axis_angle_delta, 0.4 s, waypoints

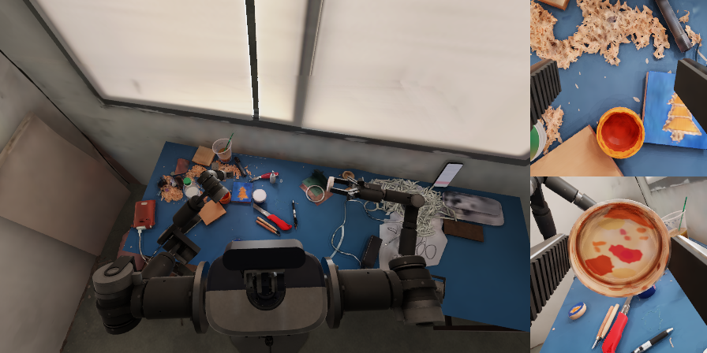R 428 -279 240, 26 97 0, 85 -23 -47, 63. L 541 194 146, 49 -1 -87, 1 -100 2, 73. Camera -80 -3 1310, 46 0 -89, -4 -100 -1

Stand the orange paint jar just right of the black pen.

right position: 0.0 0.0 0.0; rotation: -0.82 -0.52 -0.25 0.1; gripper: 5.7
left position: -5.4 -0.6 -4.5; rotation: 0.07 -0.09 0.99 13.8; gripper: 7.5
